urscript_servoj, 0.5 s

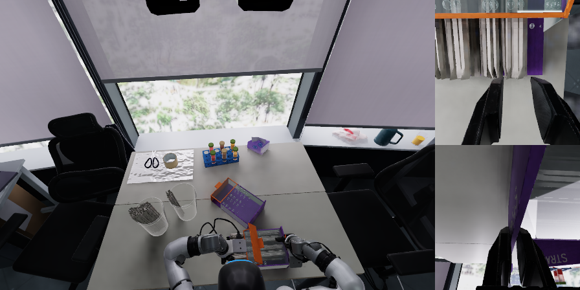R joints -82 -102 86 -26 -55 -33 30, 257 -238 78, 46 1 -89, -2 100 0, 5. L joints -79 41 -53 -27 -67 85 -17, 204 0 76, -1 -37 -93, -100 0 1, 24. Camera -48 46 1020, 69 -1 -72, -4 -100 -3
servoj([-1.4232, -1.7869, 1.4984, -0.4485, -0.9685, -0.5810, 0.5188]) # right
rq_move(240) # right
servoj([-1.3867, 0.7075, -0.9307, -0.4756, -1.1748, 1.4866, -0.2889]) # left
rq_move(179) # left

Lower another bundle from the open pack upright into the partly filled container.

servoj([-1.4283, -1.7850, 1.4960, -0.4275, -0.9696, -0.6064, 0.5077]) # right
rq_move(255) # right
servoj([-1.2880, 0.6067, -1.0842, -0.3839, -1.0463, 1.3569, -0.2114]) # left
rq_move(255) # left
